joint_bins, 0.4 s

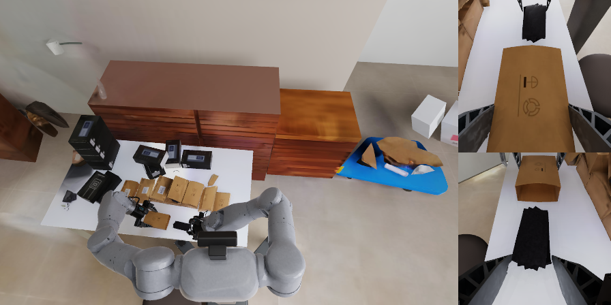R joints -23 -83 -39 -85 77 3 -12, 281 190 21, 13 69 -71, 98 -20 -1, 47. L joints 54 -33 -30 -45 -14 -40 -75, 326 384 23, -11 -55 -83, -98 20 -1, 75. Camera -111 -40 1357, 54 1 -84, -1 -100 -1

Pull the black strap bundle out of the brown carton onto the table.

130 136 125 121 125 125 128 122 128 128 128 128 128 128 128 209
